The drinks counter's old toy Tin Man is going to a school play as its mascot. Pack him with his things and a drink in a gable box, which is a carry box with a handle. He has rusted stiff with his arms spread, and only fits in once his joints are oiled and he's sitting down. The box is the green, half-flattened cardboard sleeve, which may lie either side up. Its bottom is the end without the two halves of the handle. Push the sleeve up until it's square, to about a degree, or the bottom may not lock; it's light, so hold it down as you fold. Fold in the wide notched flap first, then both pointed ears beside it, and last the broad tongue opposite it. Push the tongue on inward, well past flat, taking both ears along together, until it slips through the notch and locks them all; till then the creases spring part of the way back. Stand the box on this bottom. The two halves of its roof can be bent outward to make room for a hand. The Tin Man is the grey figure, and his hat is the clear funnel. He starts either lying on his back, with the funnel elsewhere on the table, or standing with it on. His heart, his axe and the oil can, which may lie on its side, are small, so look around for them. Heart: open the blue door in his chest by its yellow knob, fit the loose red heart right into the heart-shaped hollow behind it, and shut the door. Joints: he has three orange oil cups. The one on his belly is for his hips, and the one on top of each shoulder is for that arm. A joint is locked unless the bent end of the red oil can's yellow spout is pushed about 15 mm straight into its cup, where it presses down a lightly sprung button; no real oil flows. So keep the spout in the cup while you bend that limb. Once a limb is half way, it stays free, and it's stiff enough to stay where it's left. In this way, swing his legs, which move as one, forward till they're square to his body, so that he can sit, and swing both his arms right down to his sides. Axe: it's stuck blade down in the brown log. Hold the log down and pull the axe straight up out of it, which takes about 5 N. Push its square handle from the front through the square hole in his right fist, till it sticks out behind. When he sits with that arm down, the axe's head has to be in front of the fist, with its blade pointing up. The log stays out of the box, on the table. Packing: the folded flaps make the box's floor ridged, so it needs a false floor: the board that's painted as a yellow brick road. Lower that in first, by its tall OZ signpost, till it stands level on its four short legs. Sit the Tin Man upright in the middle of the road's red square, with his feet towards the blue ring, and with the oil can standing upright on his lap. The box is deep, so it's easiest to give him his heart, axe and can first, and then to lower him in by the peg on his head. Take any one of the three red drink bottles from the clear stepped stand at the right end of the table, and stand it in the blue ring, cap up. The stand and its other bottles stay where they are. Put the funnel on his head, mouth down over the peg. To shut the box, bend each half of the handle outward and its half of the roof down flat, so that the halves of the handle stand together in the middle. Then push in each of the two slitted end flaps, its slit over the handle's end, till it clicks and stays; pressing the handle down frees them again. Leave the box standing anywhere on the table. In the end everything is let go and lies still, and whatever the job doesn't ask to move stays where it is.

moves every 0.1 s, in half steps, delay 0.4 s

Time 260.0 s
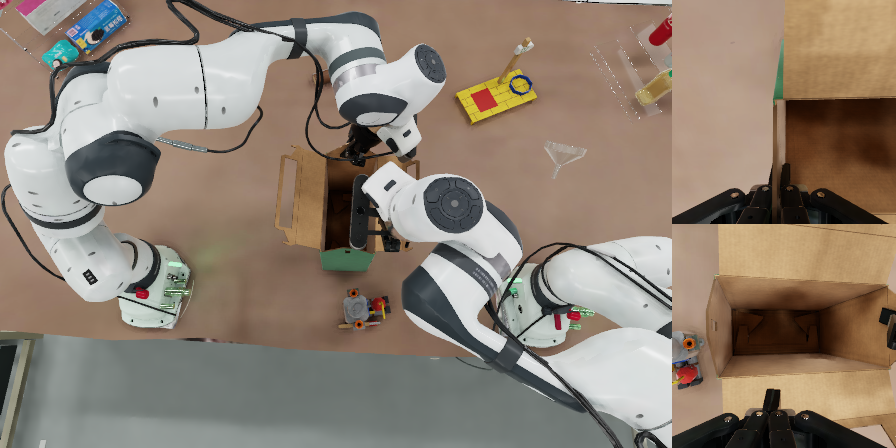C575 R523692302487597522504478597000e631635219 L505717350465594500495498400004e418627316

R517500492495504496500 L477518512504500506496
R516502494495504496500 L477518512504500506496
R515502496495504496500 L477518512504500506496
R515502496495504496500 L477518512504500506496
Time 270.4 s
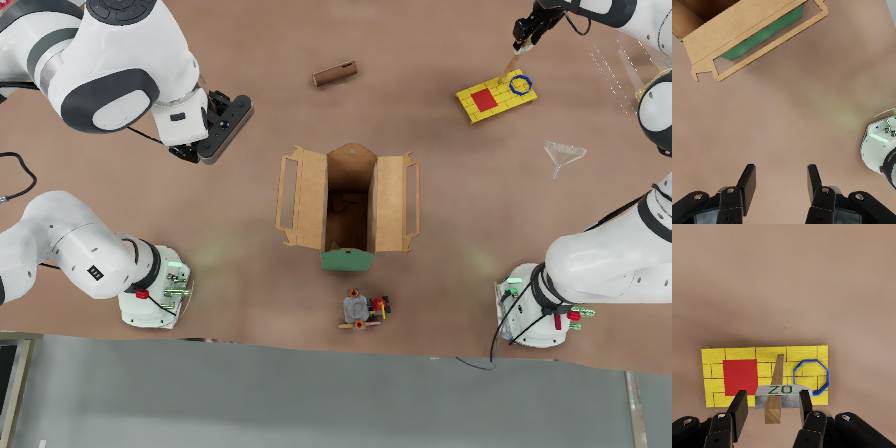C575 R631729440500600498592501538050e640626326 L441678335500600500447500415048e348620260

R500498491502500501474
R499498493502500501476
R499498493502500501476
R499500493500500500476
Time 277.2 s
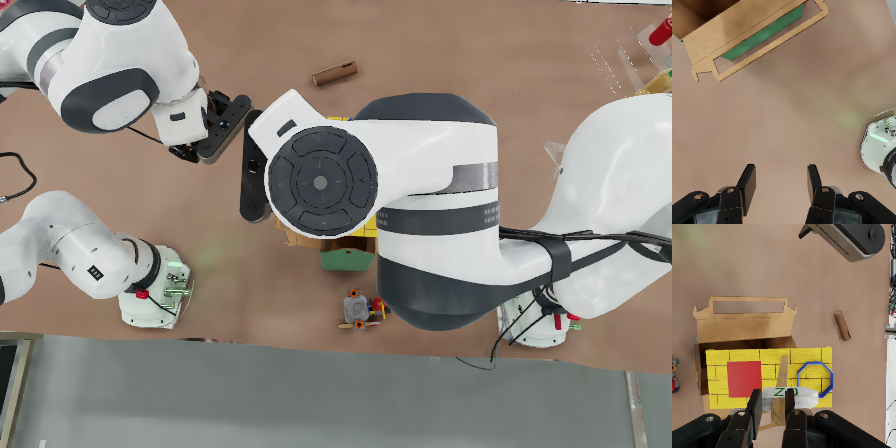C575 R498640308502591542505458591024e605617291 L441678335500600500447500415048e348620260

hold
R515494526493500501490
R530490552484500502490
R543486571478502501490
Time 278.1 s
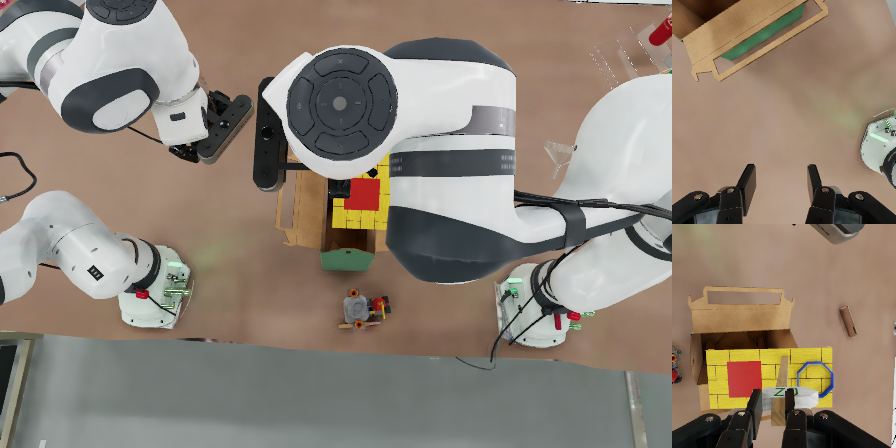C575 R504638318504594533505466594024e609616294 L441678335500600500447500415048e348620260

R525500548486500507490e530488482
R529502550484502506490
R539504561483502504490
R523508547488502503490
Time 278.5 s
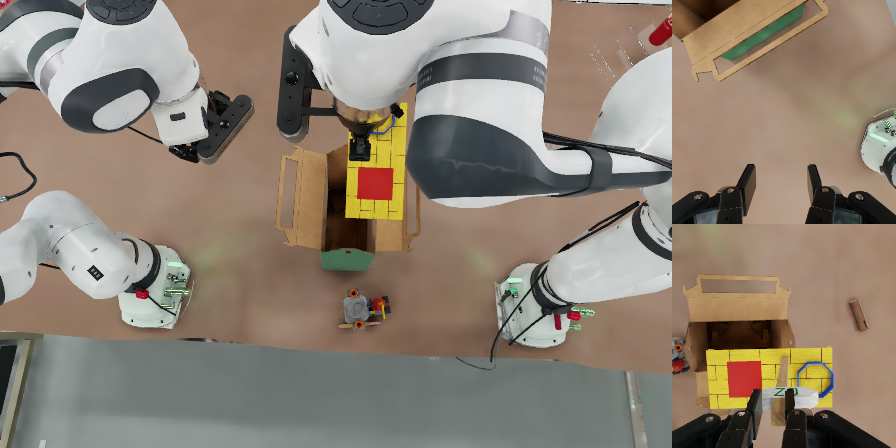C575 R510636327503597523504477597024e614615296 L441678335500600500447500415048e348620260

R528512547485502504490e517496501
R533514545481502503490e520498509
R541514555477502503490
R530514541484502502490
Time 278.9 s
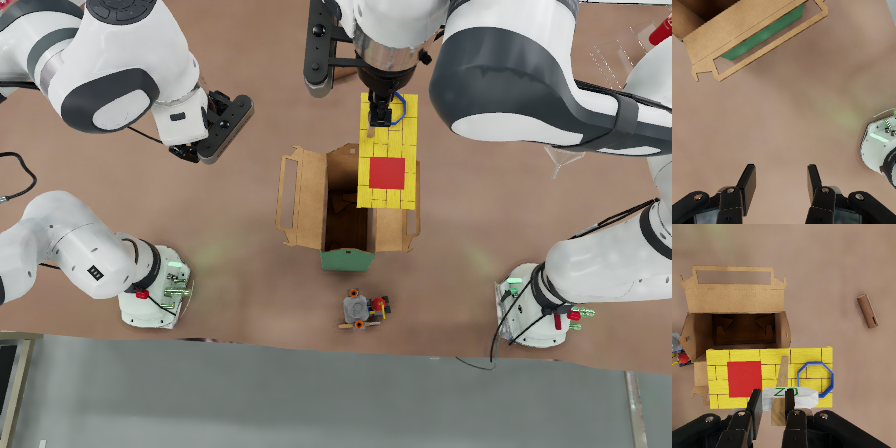C575 R516635336502599515505485599024e618614298 L441678335500600500447500415048e348620260

R534516543484502502490
R542514544486502503490
R552514551484502502490
R537514536488502501490
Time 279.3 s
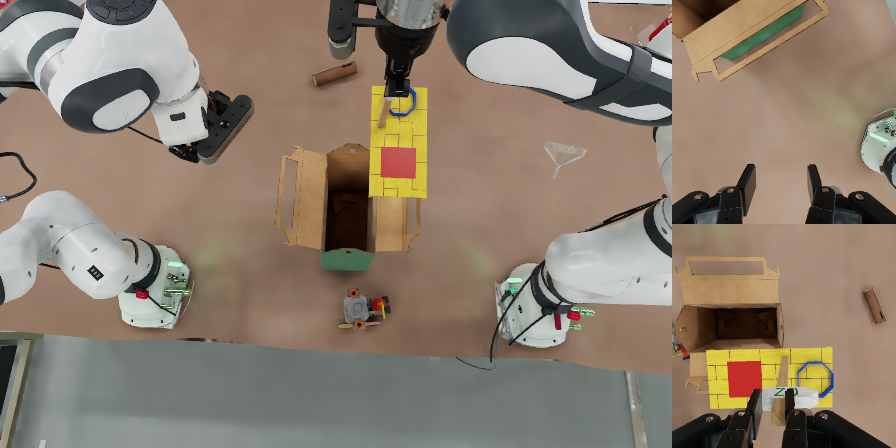C575 R522636345501600507505493600024e621615301 L441678335500600500447500415048e348620260

R536518538491502500490
R540520539494502499490
R548520549
R536518538
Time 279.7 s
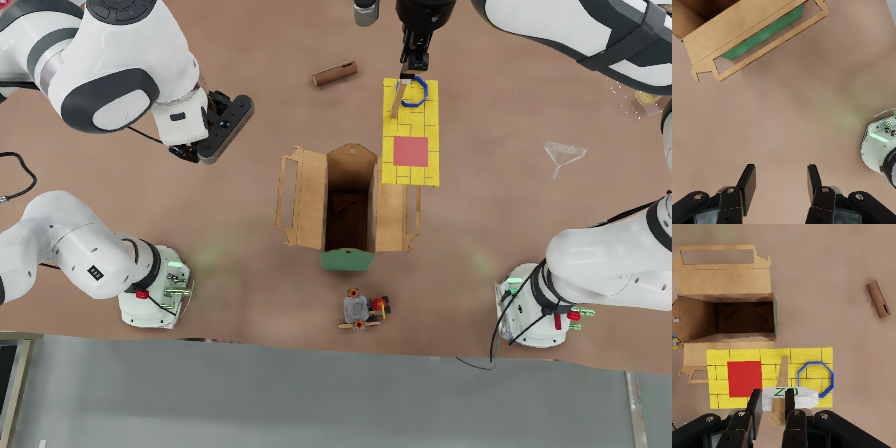C575 R530637354500600501505499600024e624615305 L441678335500600500447500415048e348620260

R540518544
R542520549
R550522561
R536520546
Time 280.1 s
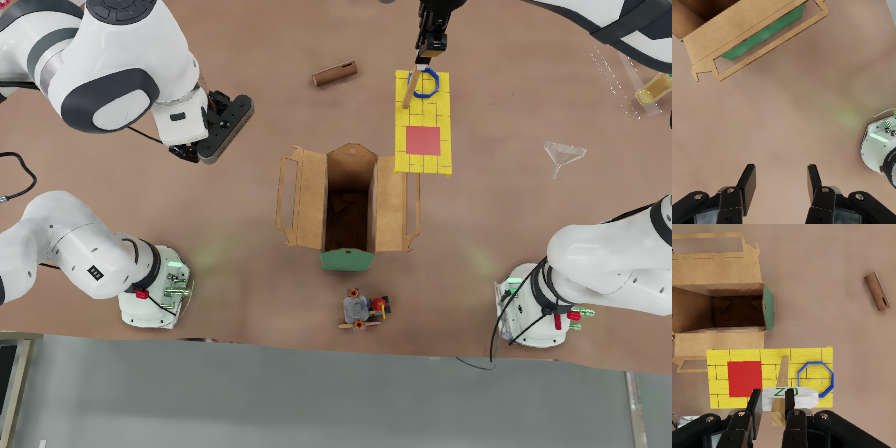C575 R537638361500600499505501600024e628615307 L441678335500600500447500415048e348620260

R538524547e522498499
R540528553e524498500
R547532562
R544548565
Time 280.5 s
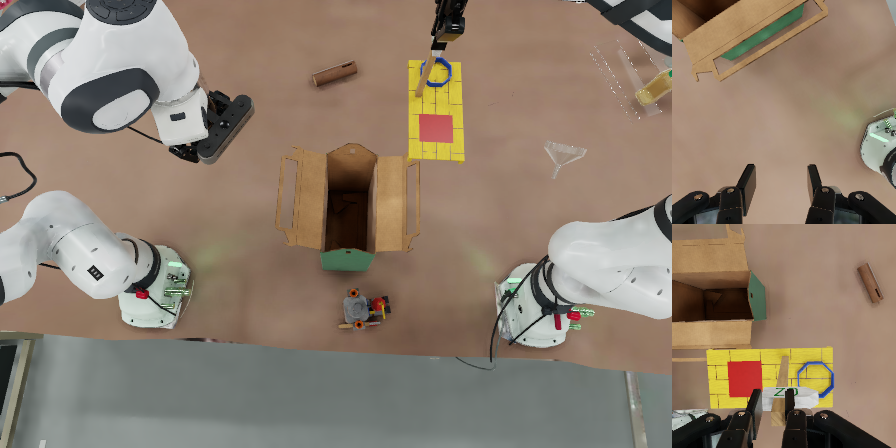C575 R544640369500600498506502600024e632616309 L441678335500600500447500415048e348620260

R537562564
R530572561
R519588547
R509598534
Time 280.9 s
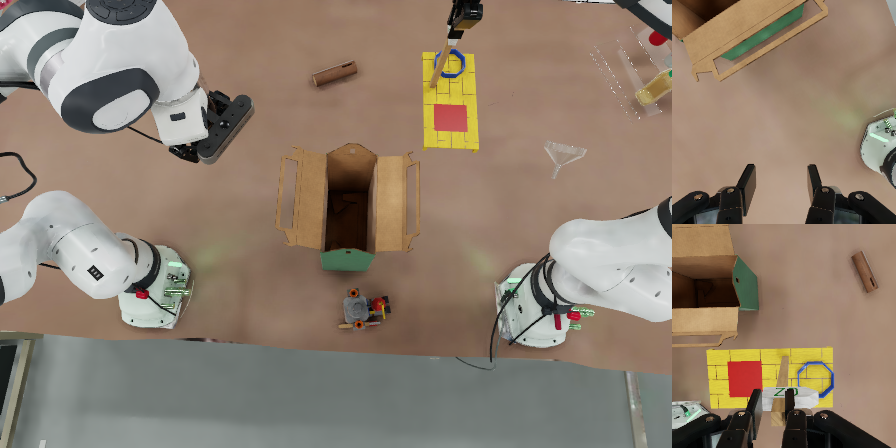C575 R553643377502600497505503600024e636616311 L441678335500600500447500415048e348620260

R502606525
R496612518
R493616512
R490616507
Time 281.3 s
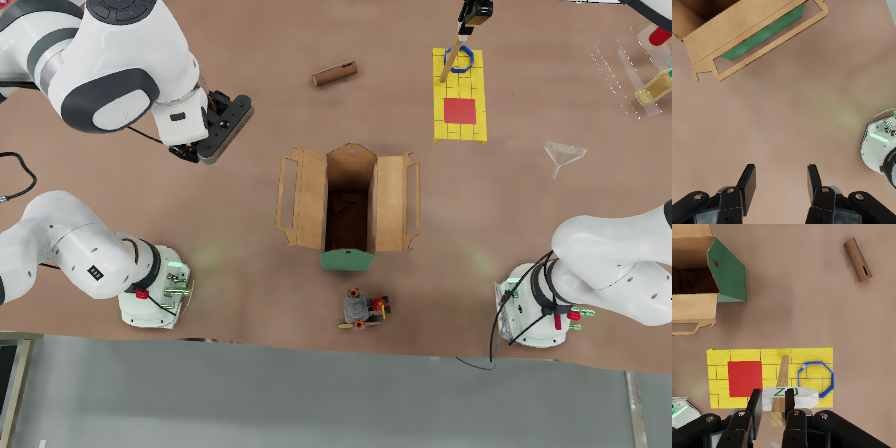C575 R559652385501600497506503600024e642617312 L441678335500600500447500415048e348620260

R488586503
R488586501503504503490
R488590503503506503490
R489596504503508503490
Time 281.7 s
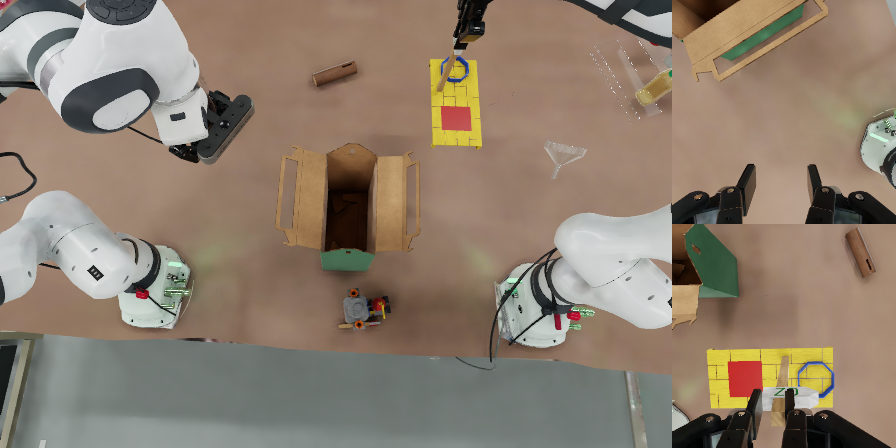C575 R561667387502600498504502600024e648618313 L441678335500600500447500415048e348620260

R490582502503508503490
R490576502502508505490
R489568504502508505490
R491564505503508503490
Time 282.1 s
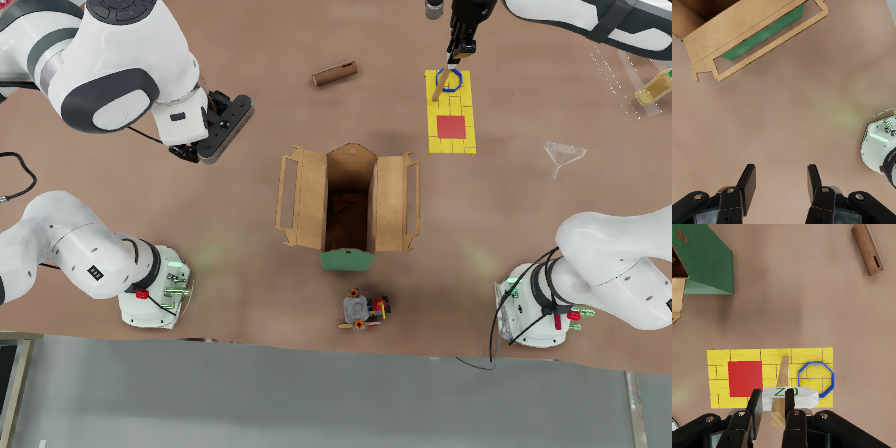C575 R561678387502600498502502600024e651619314 L441678335500600500447500415048e348620260

R491560505501510503490
R491554505501510503490
R491546505501510503490
R490542507501508503490
